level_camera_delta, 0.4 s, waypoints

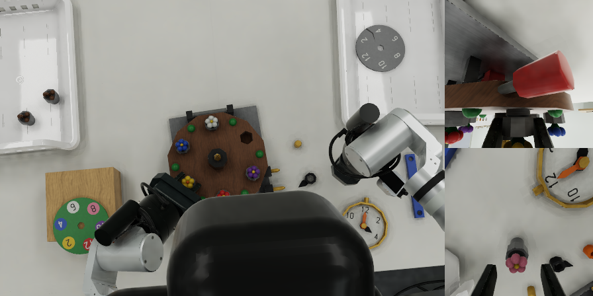R 276 1114 177, 0 100 -1, -64 -1 -77, 48. L -74 1094 130, 40 71 58, -83 0 56, 30. Camera 1181, 0 98 19, 100 0 0

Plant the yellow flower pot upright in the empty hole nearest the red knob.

R500500500500500500501 L500507500500500500470
